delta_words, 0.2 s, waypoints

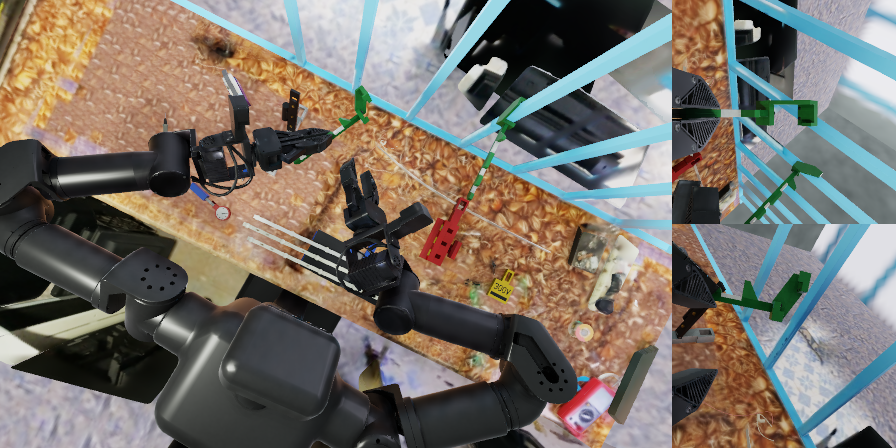R 50 744 111, -10 54 83, 63 68 -37, 56. L -22 755 183, 92 31 25, 39 -54 -75, 8. Camera 996, 0 100 -2, 100 0 0

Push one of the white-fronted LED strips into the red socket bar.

R right 1 down 6 near 14 tipnear 2 ccw 3 tipright 4 open 1 L left 10 up 12 away 6 ccw 1 tipleft 3 close 8
